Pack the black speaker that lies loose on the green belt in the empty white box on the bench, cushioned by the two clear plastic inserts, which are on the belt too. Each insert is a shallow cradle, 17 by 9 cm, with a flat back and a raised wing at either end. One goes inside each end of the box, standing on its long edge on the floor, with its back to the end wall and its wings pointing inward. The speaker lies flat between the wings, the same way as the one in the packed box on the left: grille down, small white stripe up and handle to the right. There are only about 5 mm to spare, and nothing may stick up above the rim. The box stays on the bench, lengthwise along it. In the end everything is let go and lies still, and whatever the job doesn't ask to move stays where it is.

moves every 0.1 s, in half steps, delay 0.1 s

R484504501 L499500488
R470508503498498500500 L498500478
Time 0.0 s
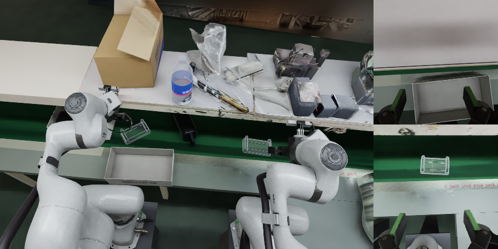C558 R602712351506588547600497493091e571699212 L425716391506590544600498490091e427668242

R440516503496496502500 L496500456
R416520506496496502500 L494500436
R404522505494496503500 L491498426
R400526503494496503500 L501506426498496504500
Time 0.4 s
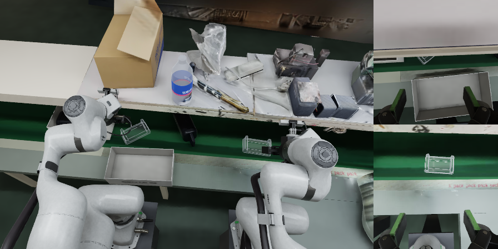C558 R595714352505589545600497496091e573699212 L425717386506590543600498490091e428672239

R400526501494496505500 L512514431497492506500
R400528501494496505500 L520522436495490511500
R422522501 L520520454495488509500
R422522503496498502494 L531530461493484511500
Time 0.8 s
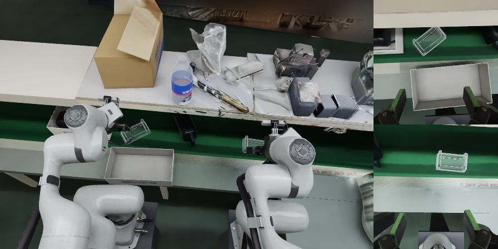C558 R580718353503590543600498499091e577699211 L427718377503591542600500492091e430682232

R418524507496498502494 L543538466489478513500
R407528511496498502500 L557548465487474515500
R425522513 L552540471489478511500
R421526515496498502495 L556544471489480513492
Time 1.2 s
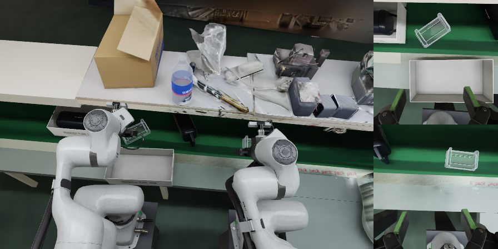C558 R569721352502591542600498501084e580698211 L432723372492592537600508501091e433686230

R417528518496496502495 L560550470489480513492
R405534521494496503500 L567558468489478515494
R423528517494498503500 L558550473491482513500
R421532517494496503495 L554556477493482513500
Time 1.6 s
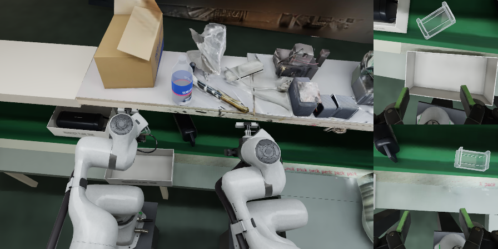C558 R558725354501591541600498503079e583694213 L439730368481593532598516510083e435687229

R415534520496496502495 L554564481493482515500
R404538521496494502500 L560576480491480517500
R419532517496496502500 L553564485493484513500
R419538517494494505500 L548568500497486512492
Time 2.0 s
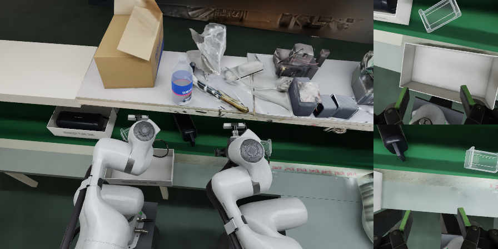C558 R548730356500592540600498506074e585687216 L445739365470591529595525518083e435686230

R417542520495492507500 L547574512501486512492
R407548521495490507500 L548586520503486514494
R423540517494492505500 L540574516501488512500
R425550517495490507491 L531574529503488508496
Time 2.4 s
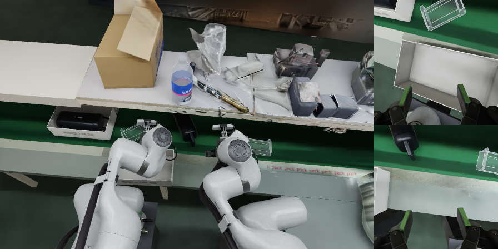C558 R538736358497592539599499510074e585679221 L450748366461588528591533524075e439680233

R424556521495488509491e479422560 L524572544507488505500
R418566524495484511493e475414573 L521576556509486505500e594430580
R436556520495486507500 L518566547506488503500e583444571
R444566523495482509495 L513564555508488499495
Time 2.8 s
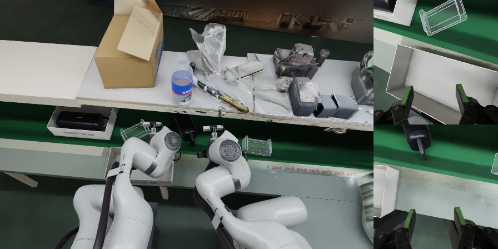C558 R529743360492592538599502516065e583670228 L451757372455584531588537529071e447673240

R448572529497480512495 L514560565512488495495
R445582533497476514500 L515562575513488493500
R460568524497482510500 L515552555507490493500
R465572531497482510500 L513552559509490489500
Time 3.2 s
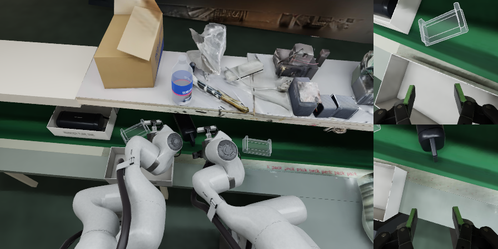C558 R523752364484591537597507525060e582659239 L450764381452580536586536535066e459668249

R468570543501480512500 L514550569513490485500
R471572551503480514500 L511550575514490483500
R476572564507484509491 L507552578516490478492
R479572576511488505491 L505552580516490474492
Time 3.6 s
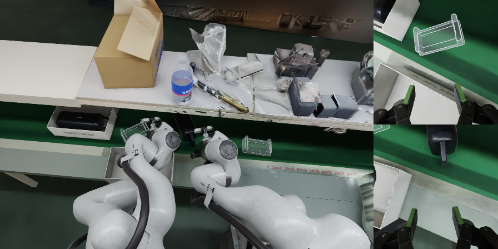C558 R519760369476589538594511533059e580649256 L449769391454579541587529541065e469664261

R478564584512490503493 L507552578516490472494
R475552597516496499500 L509552576515490468496
R478544606520500494500 L511552573515490465500
R478538608523504492500 L512548569515492463500
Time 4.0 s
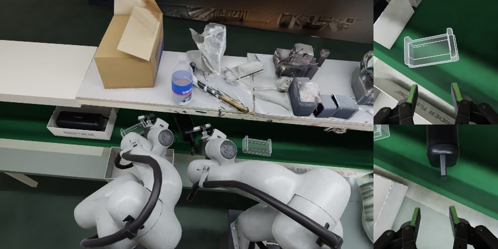C558 R518767380473586544592509538051e576642281 L446775402460579547587516546055e476660279

R477544602521504492500 L512550567516492456500
R479548594515504493500 L514548565516492454500
R482544572510502495500 L518538549510492461500
R485538556506502497500 L520534546509494463500
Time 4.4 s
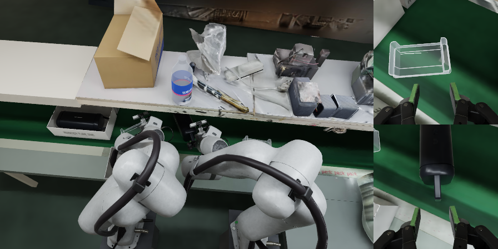C558 R515772392477582553593502537051e568643300 L444781411470579553587499550053e477656300

R488528543 L524530542507496467500
R489518533 L523526536507496471500
R490508525 L519524532504496478500
R494502521 L519520528503498484500
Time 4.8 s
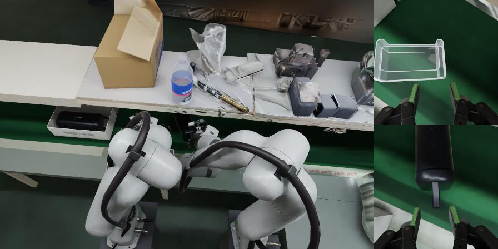C558 R514777396479582553593501536051e564646310 L443786415478580555585487551053e473655316

R495498516 L518518524503498488500
R495496514 L518516522503500492500
R495496514 L514514521503500494500
R495496514 L512514521
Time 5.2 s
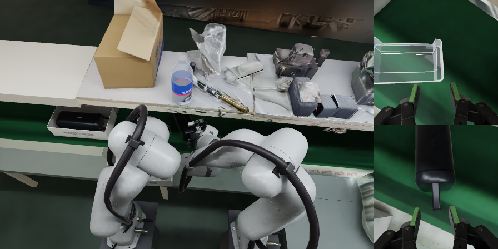C558 R514778397479582554593501536051e564646311 L444789417482581556584484551053e472655323

R497498512 L508514521
R499500508 L506510520
R500502504 L506506518
L505504516
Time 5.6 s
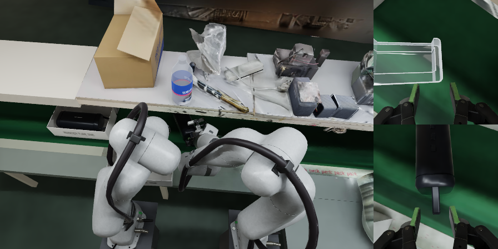C558 R514777399478581555593501536051e564647312 L444791418482581556584483551053e472657326

L507502513
L507500513
L505500512
L503500508
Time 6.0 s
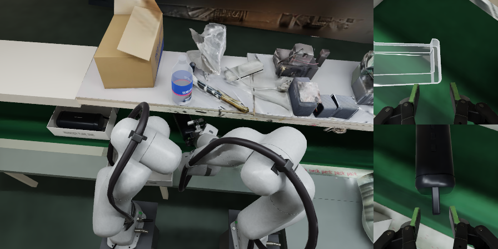C558 R514777399478581555593500537051e564647313 L445791420483581556584482551053e473657326

L502500504
hold
hold
hold
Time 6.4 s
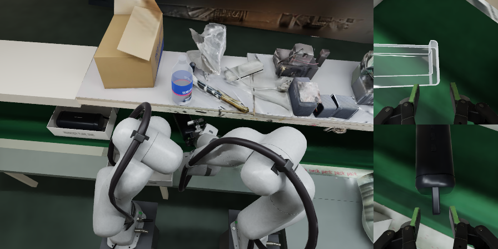C558 R514777399478581555593500537051e564647313 L445792420483581557584482551053e474658327

hold
R500502502 L500504502
R498504504 L498508504
R497514510 L497520512498500500494
R496524518 L494530519498500500494
R492538527500500500490 L490538527500498500492
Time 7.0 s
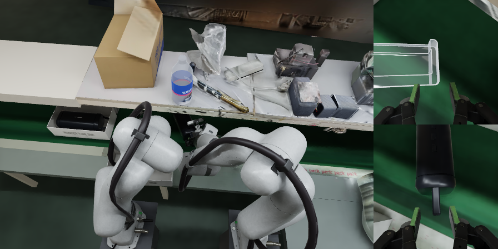C558 R513778399478581555593500537051e564647314 L445793421483581556584482551050e474659329

R491548533498502500490 L489542531
R489550533498502500486 L489538529
R489550533498502500494 L492530525
R491540529500502500489 L496518518500500502492
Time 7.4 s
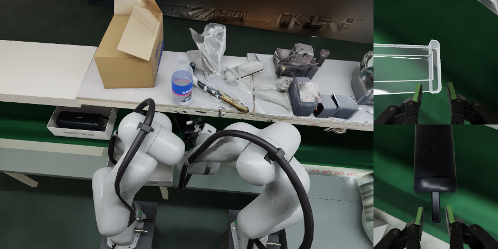C558 R512782402478581554593500538036e562650320 L444799424483581556583482552044e475663335

R494530525500502500494 L499508512500500502492
R500520518500502500487 L501502508502502500476
R505512514500502500493 L502500504502500500482
R513506515500504500493 L500498504502500500467
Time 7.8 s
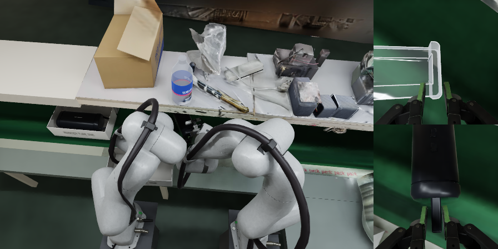C558 R511786405478581554593500537024e561653326 L444800425483581556584482552028e477666338

R521504514498508500500e491498493 L500498504500500500478
R530502517498510498500e491498489 L500498504500500500482
R536504517496514498500 L500498502500500500482
R537504515494516501500 L500492500500500500482
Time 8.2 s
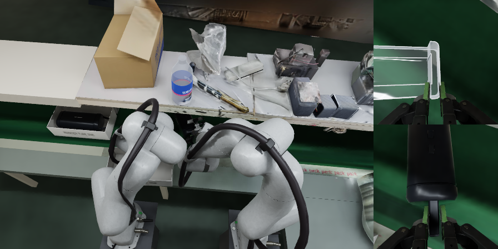C558 R515787407480581556594499535021e560653326 L444800426483581556584482552018e477666338

R539504512492518501500 L502484496498500498490
R539506510490518501500 L505468486494506501490
R537508509490516503500 L508452477490510503490
R537510509490516501500 L513444463485520513490
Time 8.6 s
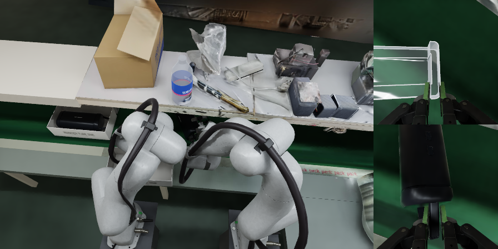C558 R520787410485581556596498529021e560654327 L443799426483581556584482551018e476665336

R541514510490516501500 L515444448482528522490
R543518510488516501500 L518448434479534530490
R539522510490514501500 L515456426477538534490
R537524511490512501500 L511460427477538536490
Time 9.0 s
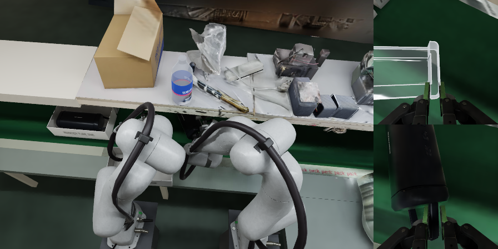C558 R526789412488582555597499523021e561654327 L445790424479581555591495541018e476659325

R535528511490512501500e493506509 L507462427477538536490
R531532511488512501500e493508511 L502462430475536538490
R525532512490510503500 L498464432476536540490
R519532510490510503500 L492462434474536543490
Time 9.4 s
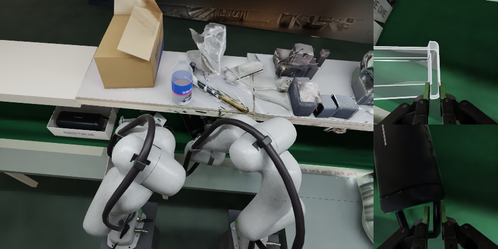C558 R533792414492584554598498518021e561655329 L448783418474581553596516523018e476656308

R519534510490508503500 L486458435474534545490
R519536510490508503500 L480454436474534547490
R517536510490506505500 L478452434474532547490
R513534511490506505500 L472450430472532545490
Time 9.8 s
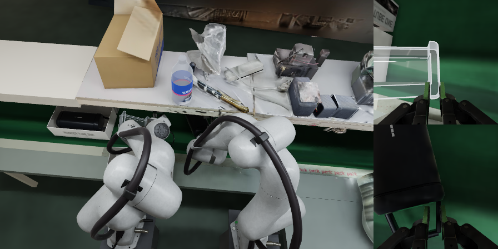C558 R538796416495585552599497515021e561656332 L448775411466580549593537505018e473654293

R513532509490506505500 L467448427468530543490
R507526505492504505500 L463448421464528541490
R500522502492504505500 L460450415459528538490
R498516498494504505500e494504503 L456454410455526536490
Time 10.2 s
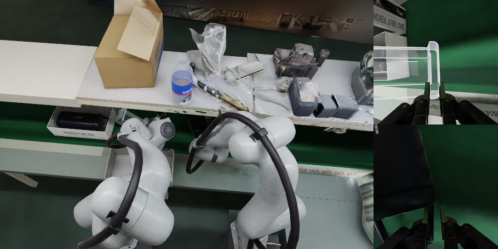C558 R540799418495586551599498514021e562658335 L445766404456578545583555487018e468655277

R498514498494504505500 L453456406451526533490
R498512498494504503500 L453462402449524531490
R496512498494504503500 L453464400446524527490
R496510496494502503500 L454468398442524525490
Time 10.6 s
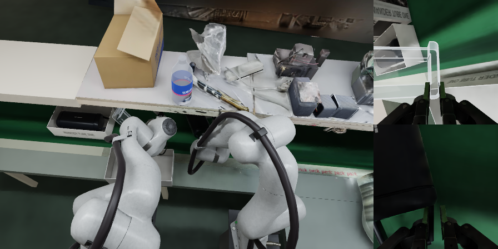C558 R541799418494586550599498514021e562658336 L440757394447577535570563467018e459656265

R496510496494502503500 L457470400440524524490
R496510496494502503500 L459474399440522522490
R498508498494504503500 L461478401438522520490
R500506498 L463484403438522520490
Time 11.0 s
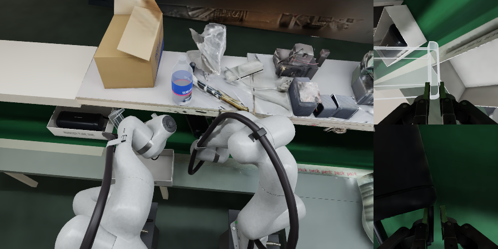C558 R540800418494587549599499513021e562658335 L434750382440577522559561447018e452659257

L465486403435522518490
L465492405435520516490e448484503
L465496405433520516490e451480511
L465504407433520514490
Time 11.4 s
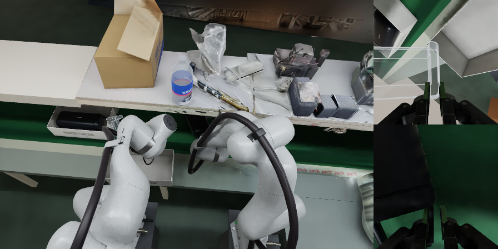C558 R540801417494588548599500512021e561659335 L429746370433574508548551428018e448660254

L468512409431520514490
L468524413431518514490
L466536417429516515490
L467550425433514512490
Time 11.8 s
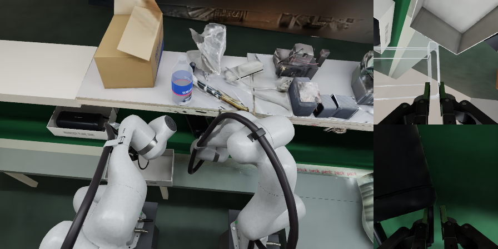C558 R540801417494588548599500512021e561659335 L424745360427569495538535414018e444658254

L470556432437512510490
L477552442445510509490
L482548451452508506490
L486542459460508506490
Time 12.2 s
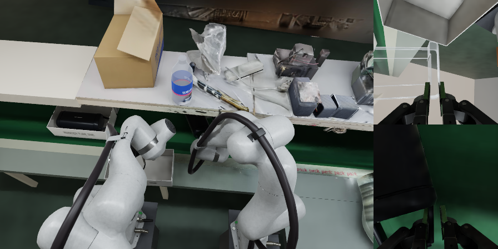C558 R540801417494588548599500512021e561659335 L420751354424563485534518408018e444654260

L489538463466506505490
L489534467468506505490e490468561
L489532469472504505490e491472557
L489532471474504502490
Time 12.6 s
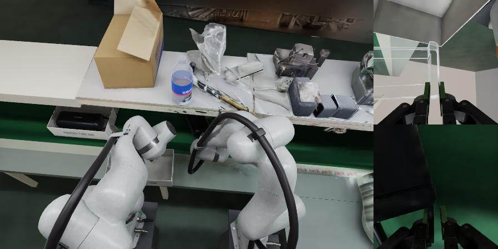C558 R540801417494588548599500512021e561659335 L419754352423560481532511406018e444651266

L491534473478502502490
L492532475480502502490
L492528477482502502490
L492526479484502501490
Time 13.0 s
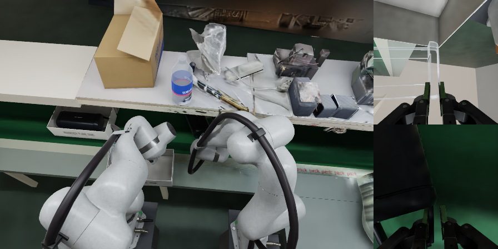C558 R540801417494588548599500512021e561659335 L419756351422559479531507405018e444649270

L492522479486502501490
L492520479486502501490
L492518479486502501490
L492518479486502501490
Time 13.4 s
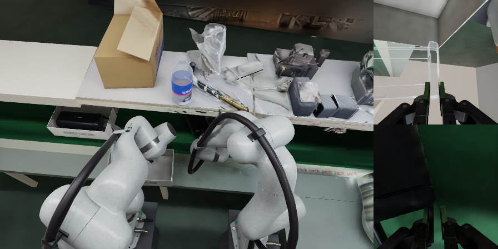C558 R540801417494588548599500512021e561659335 L419757351422559479531506405018e444649271

L494516480488502501490
L497512486490502501490
L499506492494502501490
hold
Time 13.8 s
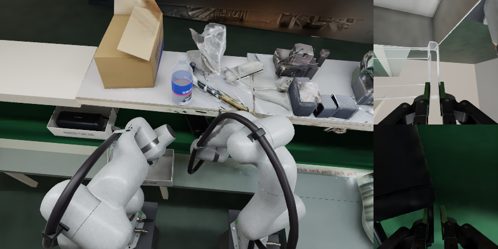C558 R540801417494588548599500512021e561659335 L418759348421557476531502405018e443648273

hold
L502496502
L500494502
L500494502
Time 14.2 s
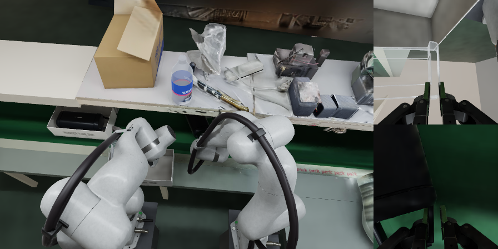C558 R540801417494588548599500512021e561659335 L418760348421557476530501404018e443647274

L500494502
L500496502
L500496502
L500494502
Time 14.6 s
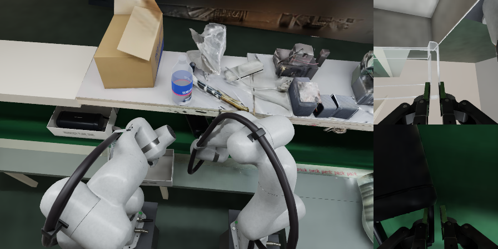C558 R540801417494588548599500512021e561659335 L418760348421557476530501405018e443647274

L500496502
L500496500
hold
hold
hold
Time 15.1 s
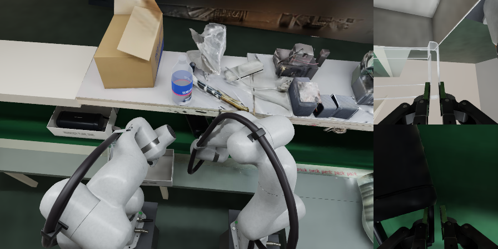C558 R540801417494588548599500512021e561659335 L418759348421557476530502405018e443647274

hold
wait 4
R496502498500502500500
R491504495500506500500 L502504500
R490510497 L502506500
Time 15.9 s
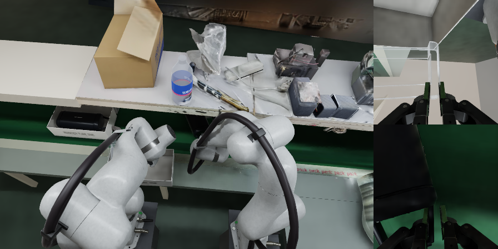C558 R540801417494588548599500511021e561658335 L418759348421557476530501405018e443647274

R490512501 L502510500
R495516509 L502518502
R501518512 L502526502
R501522514 L502538502
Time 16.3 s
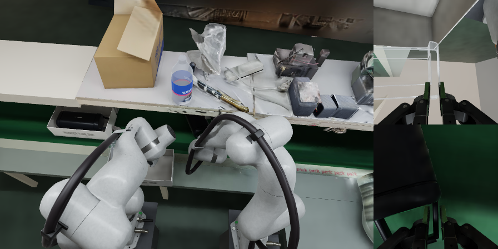C558 R539801416495588548599501510021e560659335 L418759348421557476530501405018e443647274

R501524514 L502548504
R501526516 L500558504
R500526518 L496566504
R500526520 L494572505e509476602
